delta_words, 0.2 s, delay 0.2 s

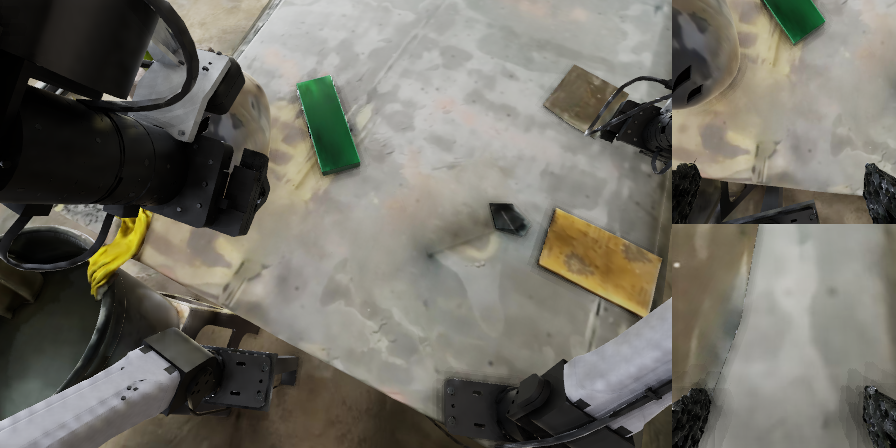R 515 543 372, 21 84 50, 88 7 -48, 88. L -134 282 163, 14 91 40, 94 1 -35, 93. Camera 552, -6 93 37, 100 6 0

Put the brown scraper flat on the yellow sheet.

R left 4 up 13 away 3 tipaway 2 cw 1 tipleft 1 close 1 L right 0 tipaway 0 open 1
